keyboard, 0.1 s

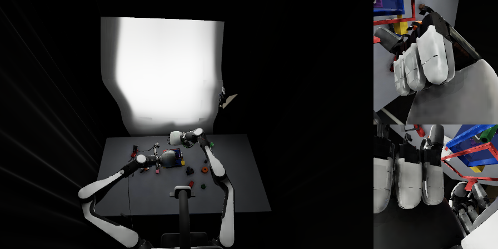R -29 1040 634, -1 100 -6, 99 0 -15, 89, tips 25 135 75, 30 18 84, 25 75 10, 40 75 -2, 55 74 -17. L -102 1032 510, 2 100 0, 99 -2 14, 20, tips 35 -96 68, 35 -48 71, 16 -73 11, 30 -72 -4, 44 -72 -18. Camera 1192, 2 79 62, 100 -3 0

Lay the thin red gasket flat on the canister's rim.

R> z5 L> d1 f2 w1 x20
